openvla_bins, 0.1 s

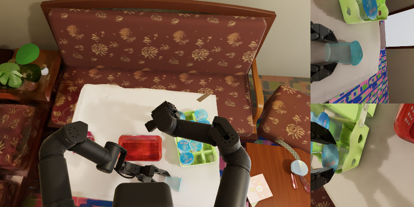R 128 75 1237, 41 19 89, -48 -79 39, 54. L 61 390 1147, 82 40 41, -21 88 -43, 43. Camera 1220, 0 -45 -90

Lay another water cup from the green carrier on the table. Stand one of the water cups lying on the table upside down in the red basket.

128 128 128 128 128 128 104 128 125 123 129 128 128 77
